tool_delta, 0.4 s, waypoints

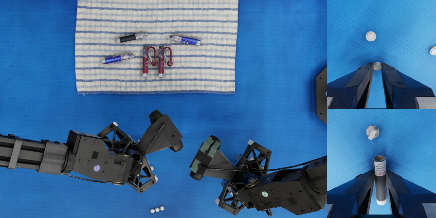R 173 847 -143, 0 100 3, 49 -3 87, 11. L -69 848 -104, -1 100 0, 60 1 -80, 7. Camera 860, 1 100 0, 100 -1 0

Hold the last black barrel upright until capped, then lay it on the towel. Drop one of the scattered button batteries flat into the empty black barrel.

R511498462512525496489 L501497501501500500496
